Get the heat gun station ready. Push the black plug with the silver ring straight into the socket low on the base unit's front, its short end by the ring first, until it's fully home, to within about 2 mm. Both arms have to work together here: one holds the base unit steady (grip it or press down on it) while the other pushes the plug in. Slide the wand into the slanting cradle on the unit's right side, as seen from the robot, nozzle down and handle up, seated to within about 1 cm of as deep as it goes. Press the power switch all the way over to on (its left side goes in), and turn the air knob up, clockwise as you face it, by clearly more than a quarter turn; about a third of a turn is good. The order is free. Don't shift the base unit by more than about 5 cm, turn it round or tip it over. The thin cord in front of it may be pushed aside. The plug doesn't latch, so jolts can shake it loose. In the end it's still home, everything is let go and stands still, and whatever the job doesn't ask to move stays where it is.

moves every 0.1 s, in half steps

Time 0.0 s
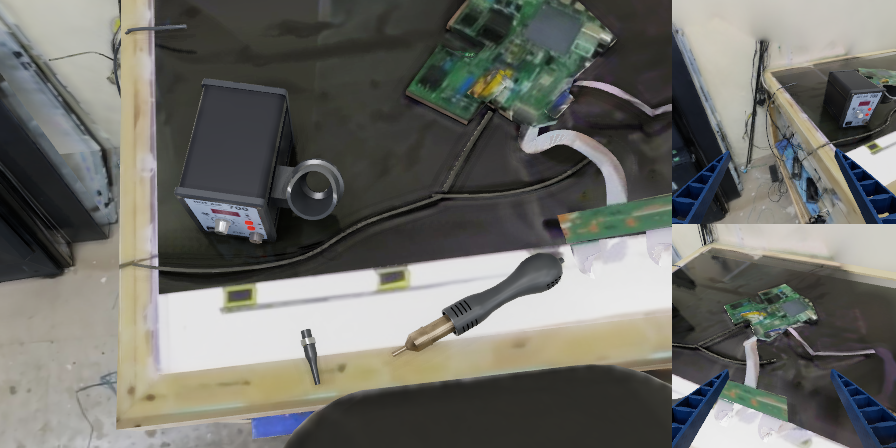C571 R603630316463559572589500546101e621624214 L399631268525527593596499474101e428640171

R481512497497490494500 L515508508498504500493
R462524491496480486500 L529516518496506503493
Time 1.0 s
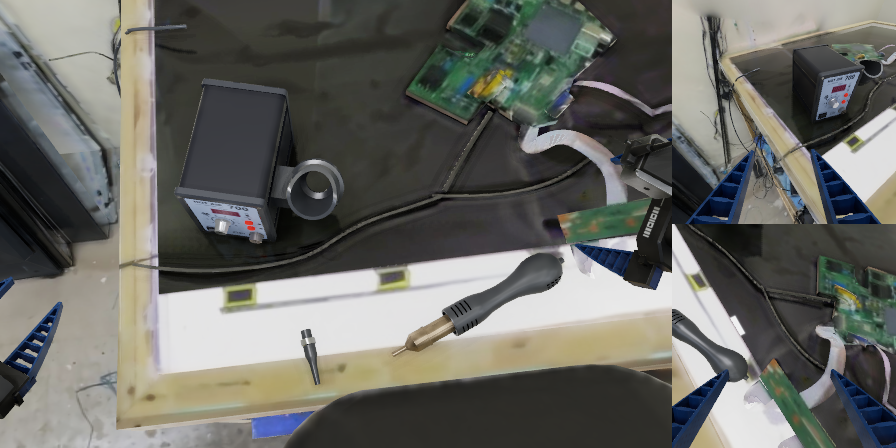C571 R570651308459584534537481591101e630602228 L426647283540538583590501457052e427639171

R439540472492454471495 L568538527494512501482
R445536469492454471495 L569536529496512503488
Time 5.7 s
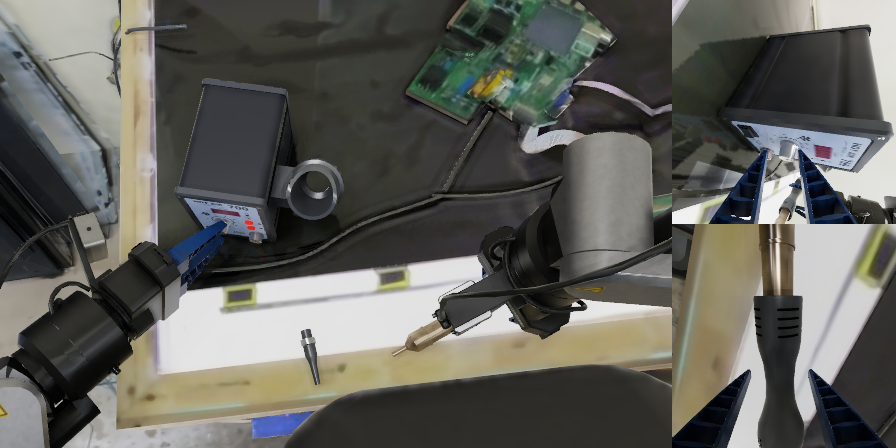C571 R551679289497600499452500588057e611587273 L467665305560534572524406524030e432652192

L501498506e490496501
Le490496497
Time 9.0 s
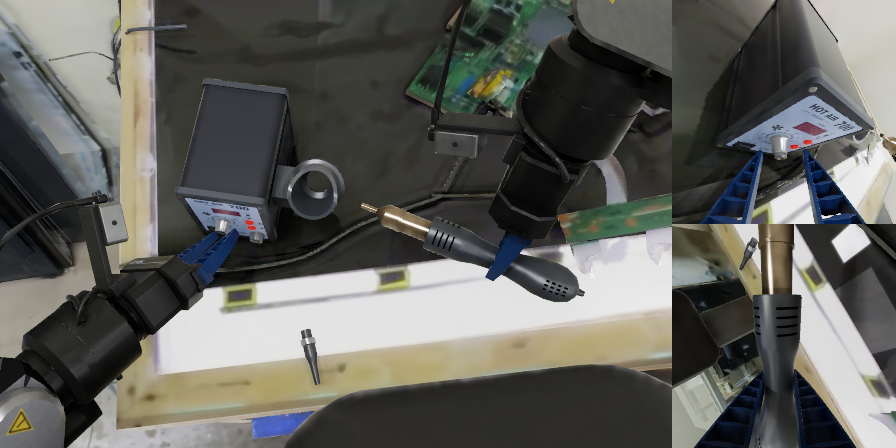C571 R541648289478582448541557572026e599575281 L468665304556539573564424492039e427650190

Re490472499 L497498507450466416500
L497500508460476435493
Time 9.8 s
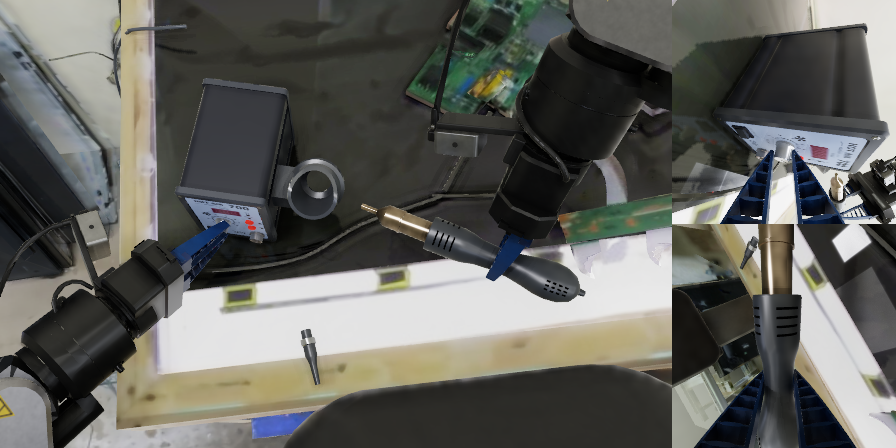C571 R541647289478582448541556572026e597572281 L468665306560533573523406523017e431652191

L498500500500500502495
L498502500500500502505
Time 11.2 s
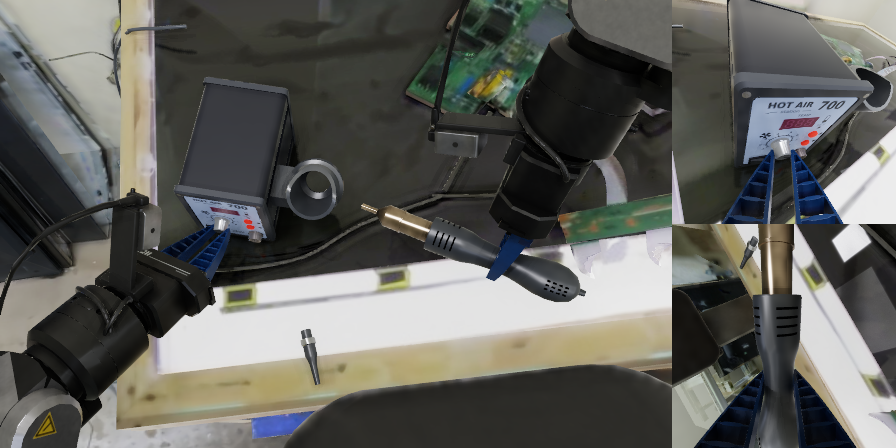C571 R541647289478582448541556572026e597570281 L466666306549546574587471461018e420647192

L506492501502500500512
L506494499502502498507
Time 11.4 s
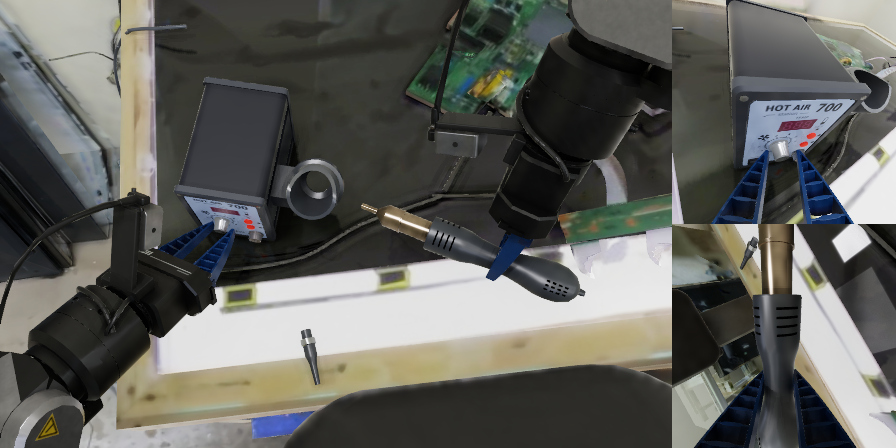C571 R541647289478582448541556572026e597570281 L467665306549545575587471460027e420647192

L504498499
hold
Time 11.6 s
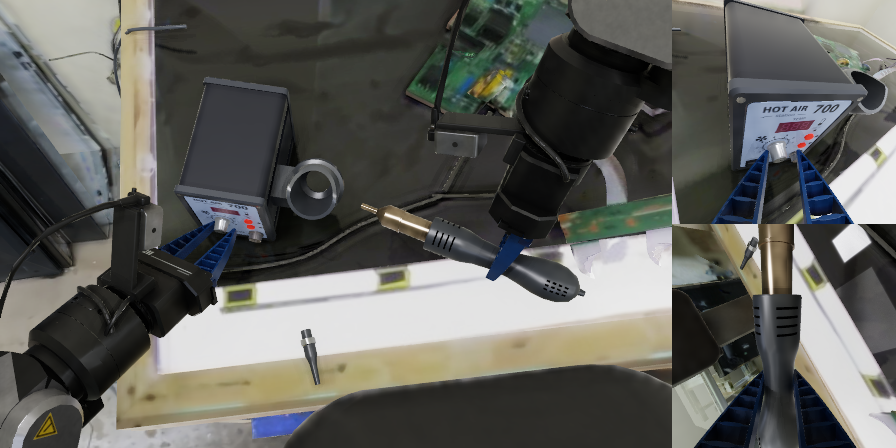C571 R541647289478582448541556572026e597570281 L467665306550544574587470460027e420647192

hold
L497496490
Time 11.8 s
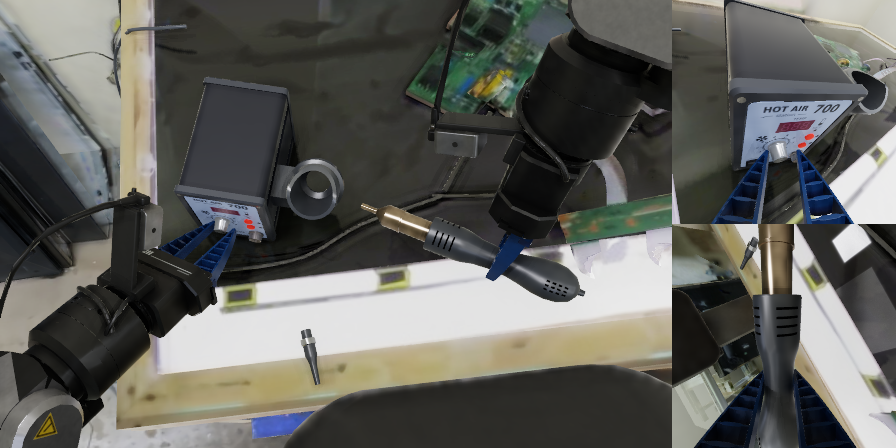C571 R541647289478582448541556572026e597570281 L467665306550544574587470460027e420647192

L494494483498500502500
L488496475498512516500
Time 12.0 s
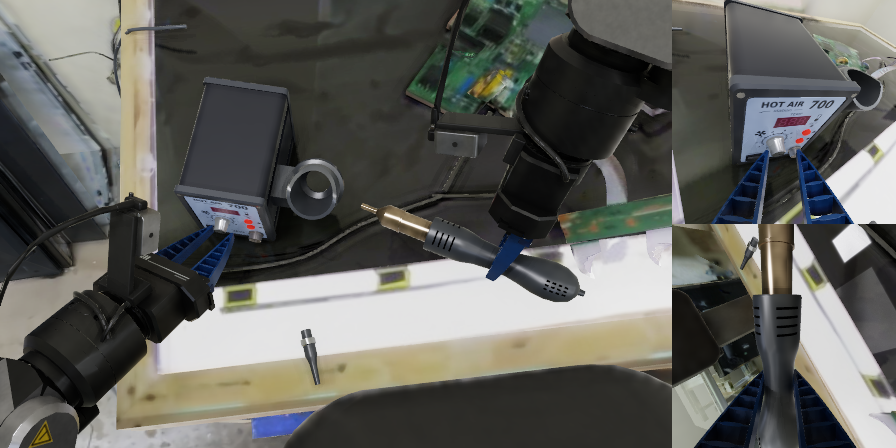C571 R541647289478582448541556572026e597570281 L466664303550546573587472459027e418645191

L488498473498524529500
L487496480497532539506
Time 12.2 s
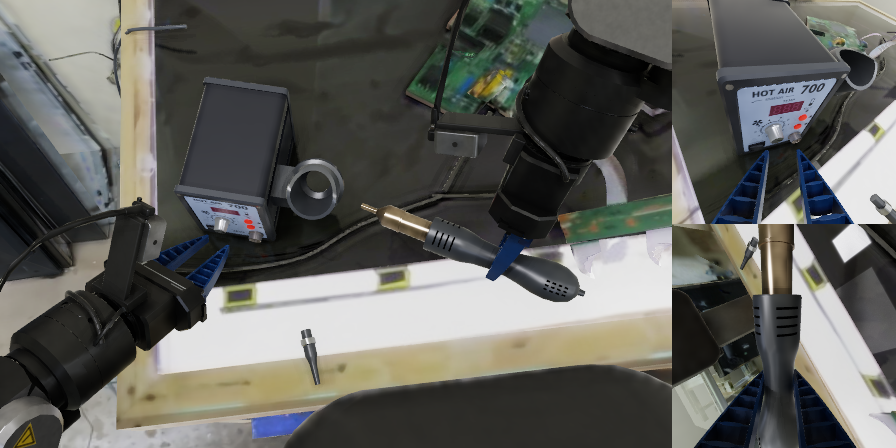C571 R541647289478582448541556572026e597570281 L465665300551554567585482451028e412642193

L487496482496538543506
L488494488497534537505
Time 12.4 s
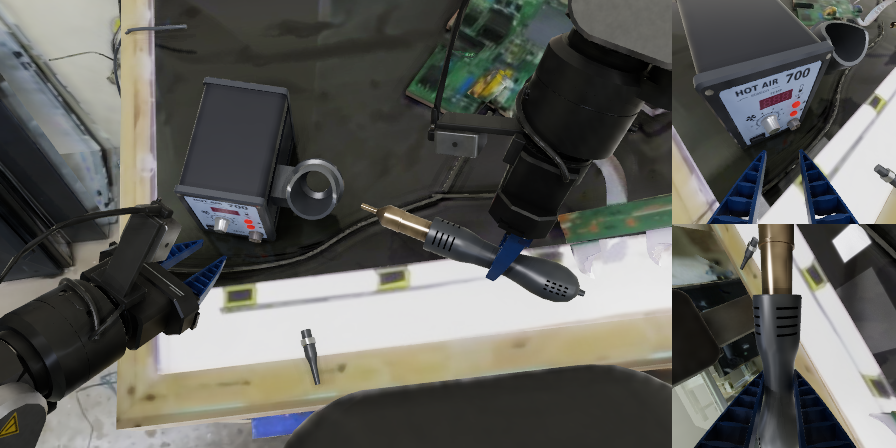C571 R541647289478582448541556572026e597570281 L464665298551562560580493440032e406638199

L491494493500526528500e468476547
L497496496500512514500e489494524
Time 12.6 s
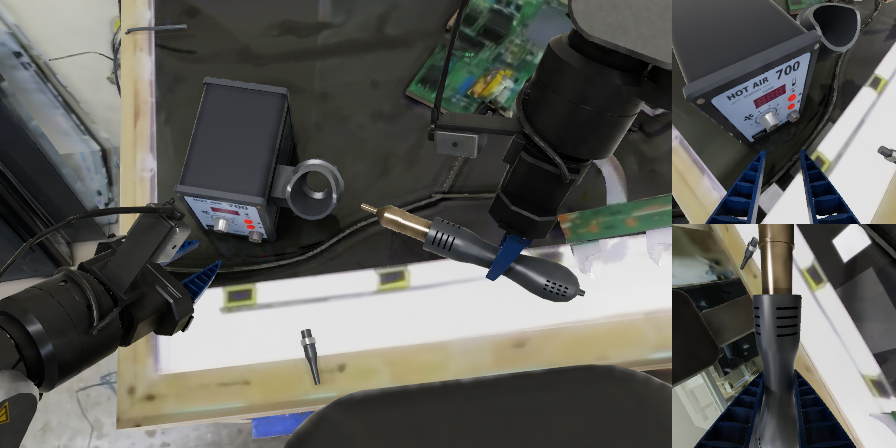C571 R541647289478582448541556572026e597570281 L463664298549567556575499434033e403635203

hold
hold
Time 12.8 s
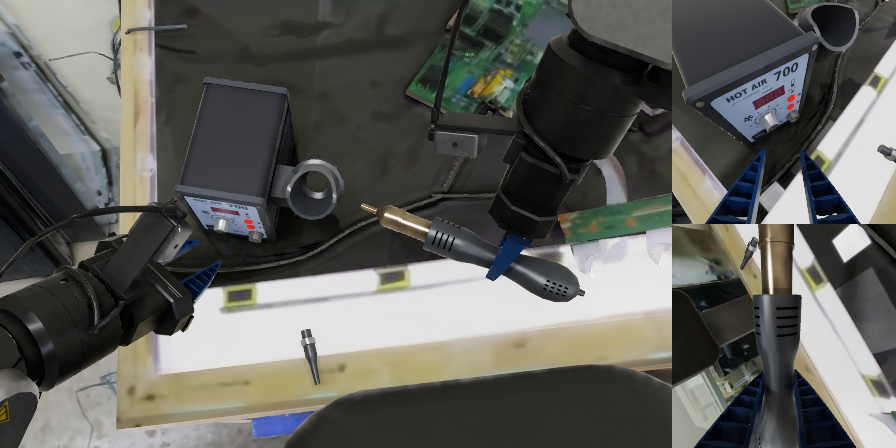C571 R541647289478582448541556572026e597570281 L463664298549567556575500434033e403635204

hold
hold
L510500488497514505500
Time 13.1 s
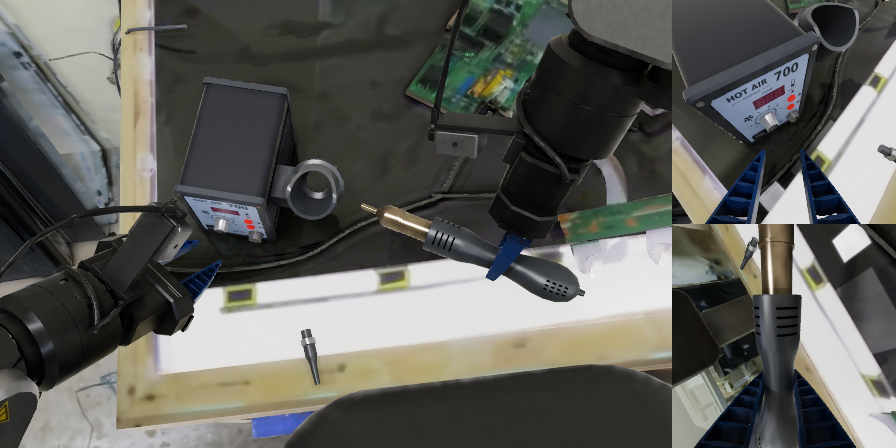C571 R541647289478582448541556572026e597570281 L463664297550568554574500432033e402635205

L521502479493528511500
L530500469490542518500
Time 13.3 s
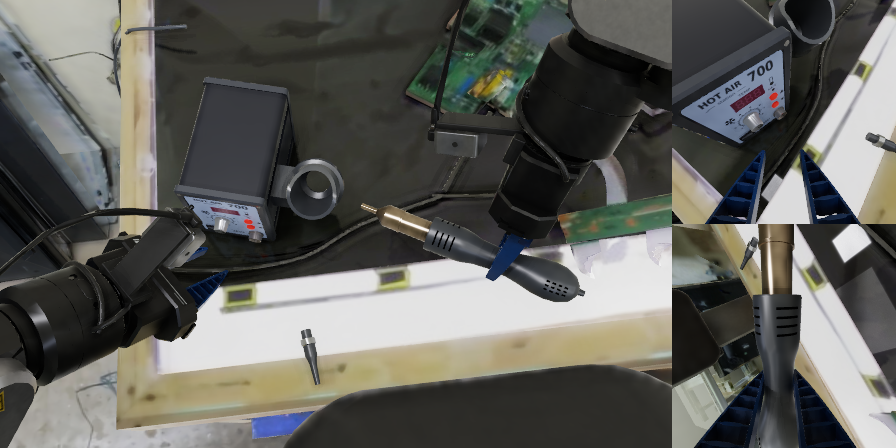C571 R541647289478582448541556572026e597570281 L466664294553572546565501424033e400632209

L539500460487554520500
L539500462489558524500e467438598
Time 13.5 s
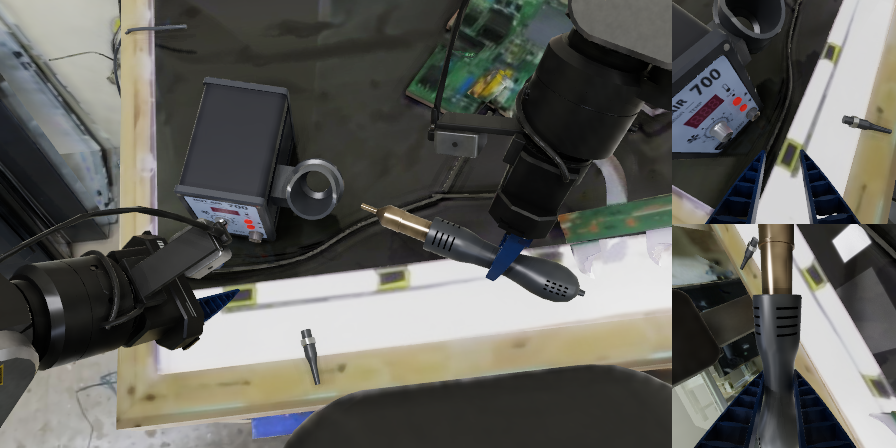C571 R541647289478582448541556572026e597570281 L470665289555578531548502412033e397628218

L536500467491556523500e478434600
L530502469495556525500
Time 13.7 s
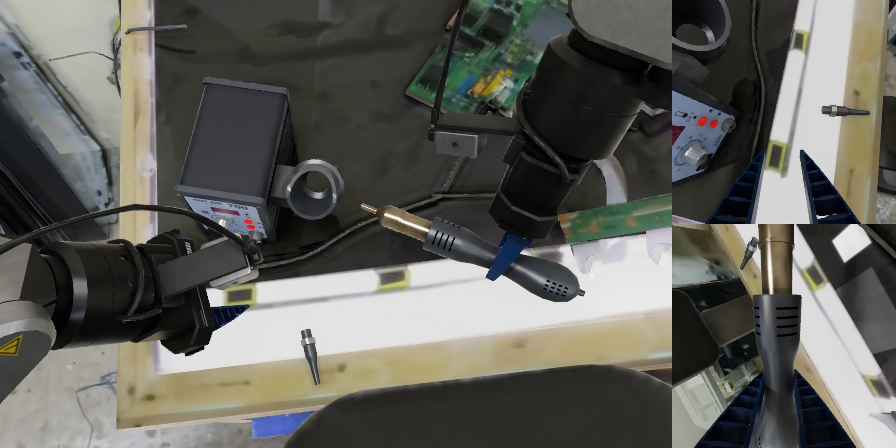C571 R541647289478582448541556572026e597570281 L473665286552583517528502404033e396622229

L530502471498558527500
L533502475500558526500e526464597
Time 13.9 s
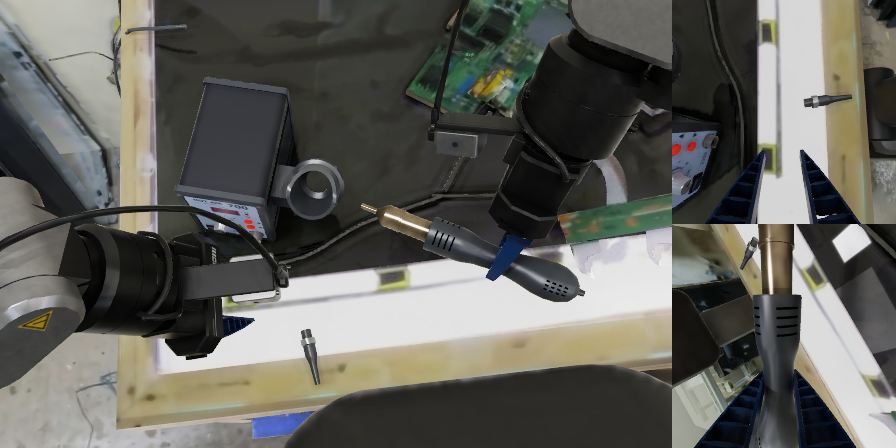C571 R541647289478582448541556572026e597570281 L476666283546588506507503400033e398619238

L531502479504558526500e532458594
L523504481504558528500
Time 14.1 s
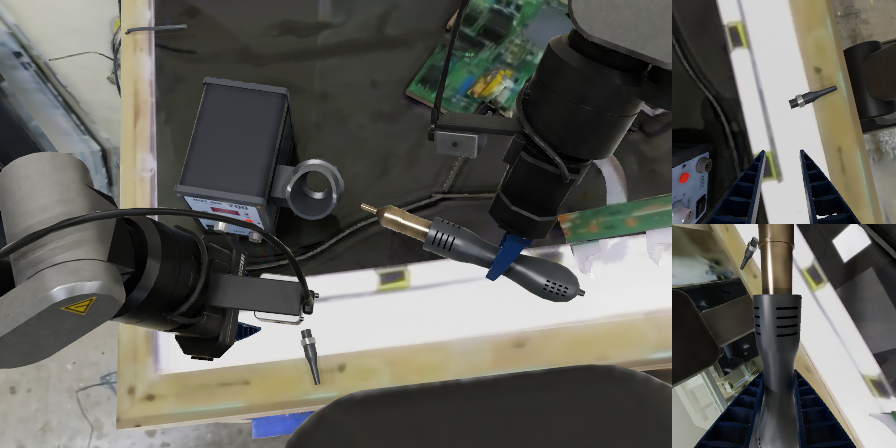C571 R541647289478582448541556572026e597570281 L479666280538593498486504401033e401615248

L527504480504558526500
L528504482508558525500
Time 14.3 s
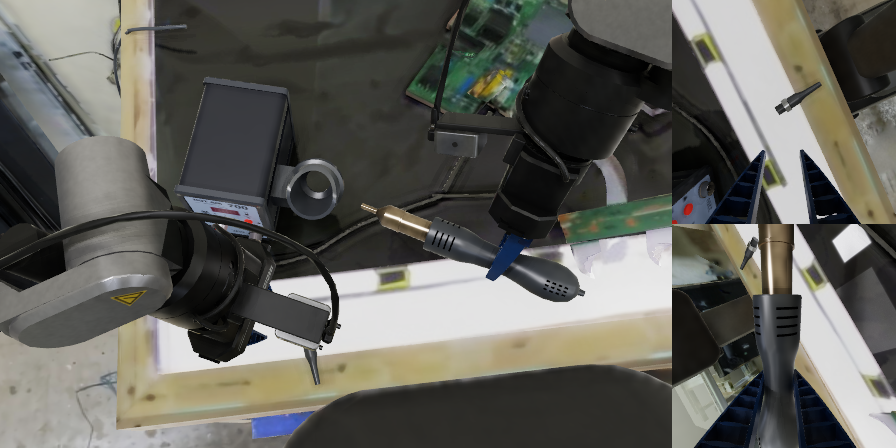C571 R541647289478582448541556572026e597570281 L481667278528596493465504406033e406610256

L524506482510558525500e551432576
L524508482513558522500
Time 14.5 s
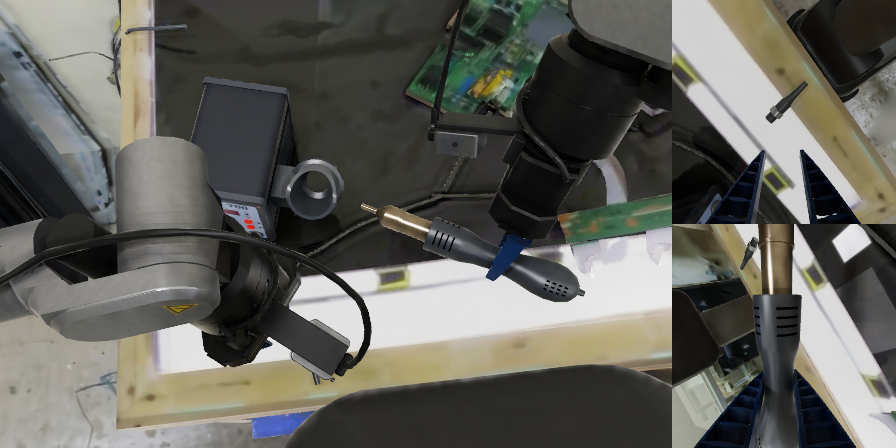C571 R541647289478582448541556572026e597570281 L484667276518598492446503416033e411604264

L524508486515558522500
L526508484519558520500e562452550
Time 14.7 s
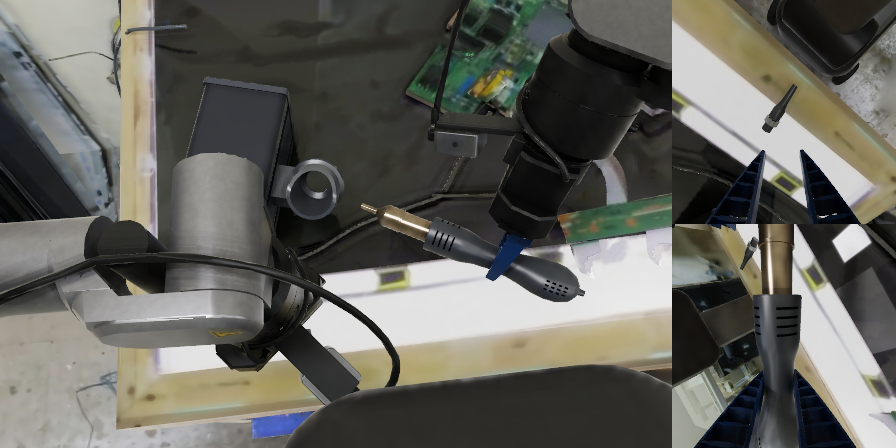C571 R541647289478582448541556572026e597570281 L486668275510599495429503429033e417600269

L525508488521558517500
L523508489521560517506
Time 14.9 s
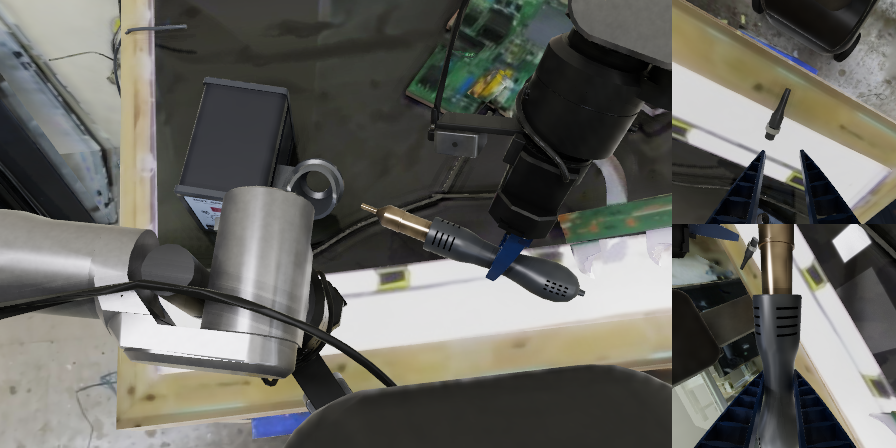C571 R541647289478582448541556572026e597570281 L488669274503600501416503446035e424596273

L525510488522558515506e567462533
L521508489518548514500
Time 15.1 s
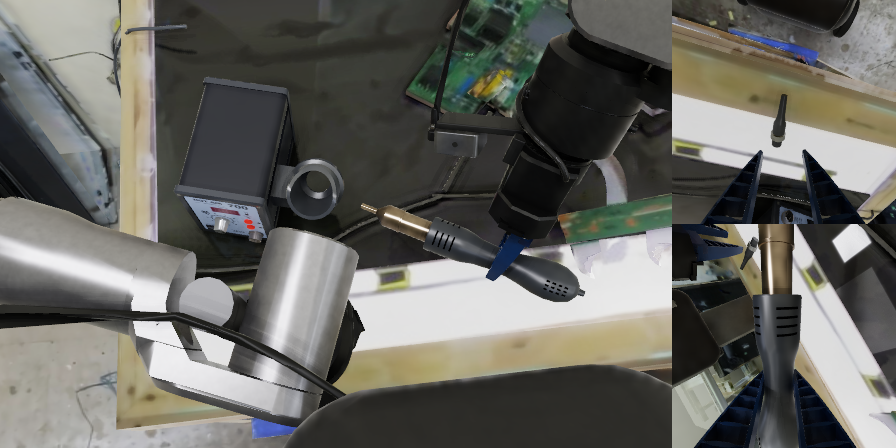C571 R541647289478582448541556572026e597570281 L491670273499600509407502464039e430593276

L515506490514538510500
L509502495507520505500
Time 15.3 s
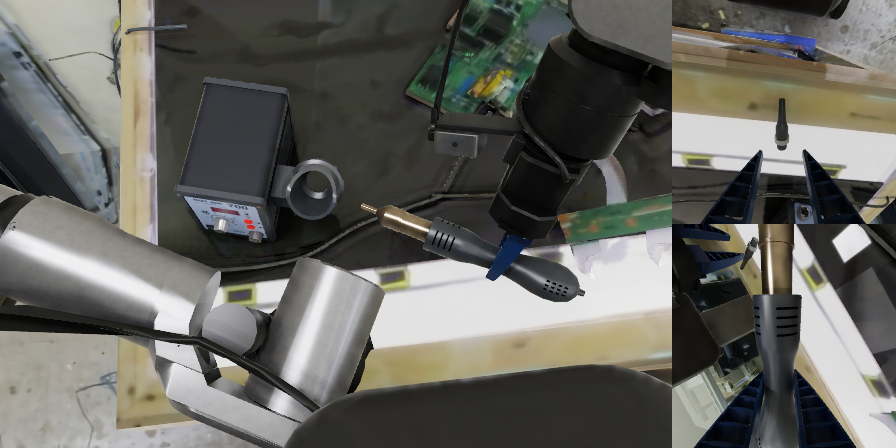C571 R541647289478582448541556572026e597570281 L492671272497599513403500474039e434591277

L503500495502506502500e513480504
Le506482501
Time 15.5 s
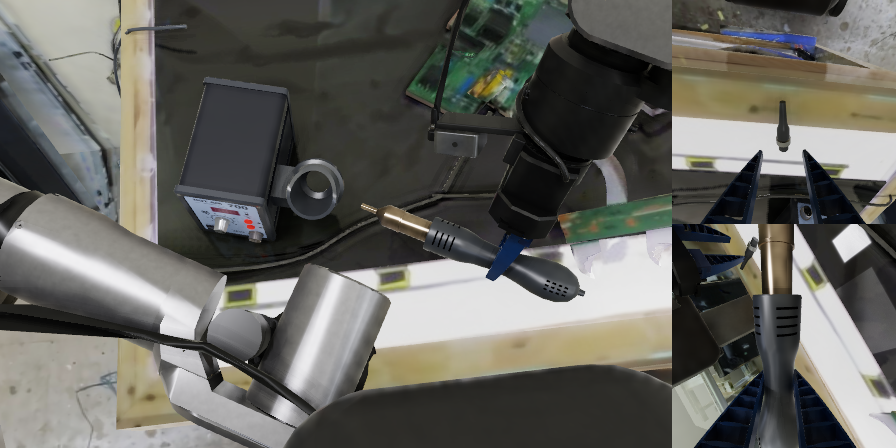C571 R541647289478582448541556572026e597570281 L492671272497599514403500476039e435590278

hold
hold
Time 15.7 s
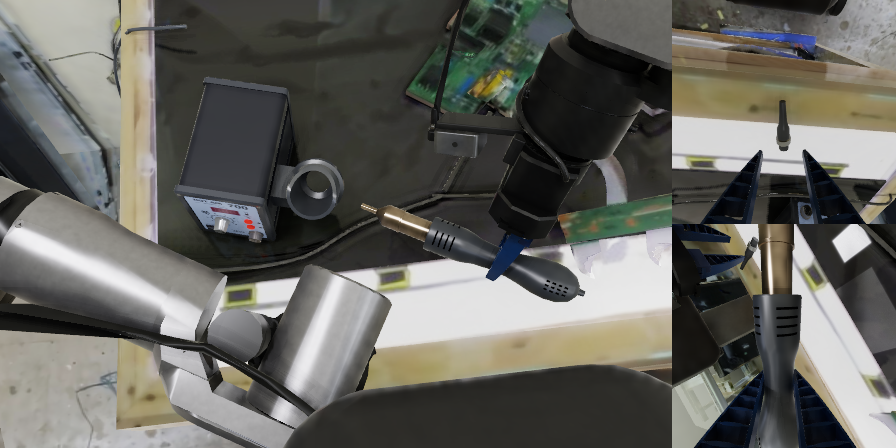C571 R541647289478582448541556572026e597570281 L492671272497599514403500476039e435589278

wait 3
L500510500
L500520500
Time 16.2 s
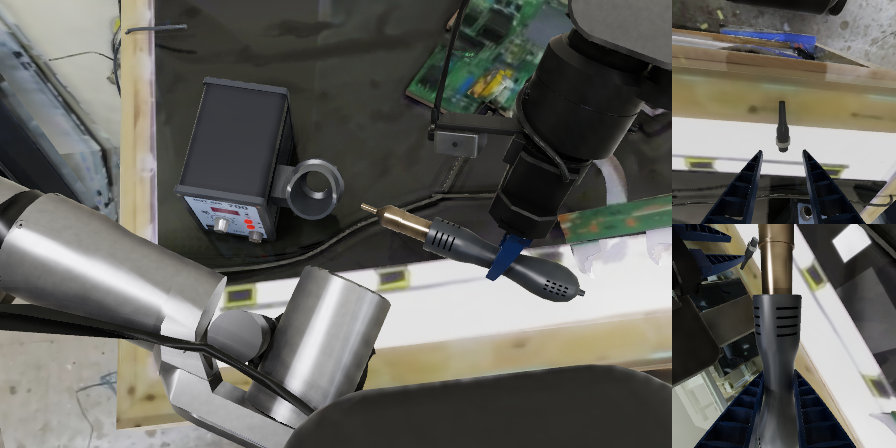C571 R541647289478582448541556572026e597570281 L492672272497599514403500476039e435590278

L500530500498500500496e510488503
L500534498e515480504
